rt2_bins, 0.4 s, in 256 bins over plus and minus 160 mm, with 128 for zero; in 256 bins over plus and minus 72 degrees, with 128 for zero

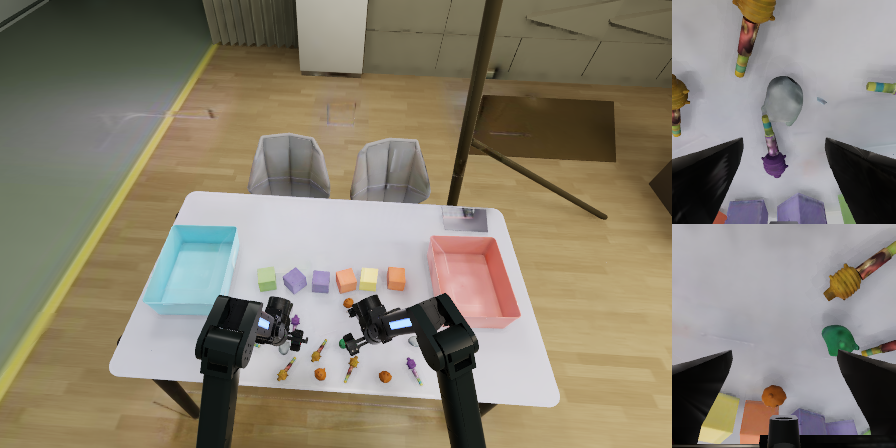R 381 -100 83, 25 10 -96, -38 93 -1, 84. L 391 161 73, 25 -6 -97, 24 97 0, 61. Camera -42 35 1152, 64 -4 -77, -4 -100 2

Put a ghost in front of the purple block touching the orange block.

0 128 128 128 128 128 128 0 129 128 113 128 128 128 68
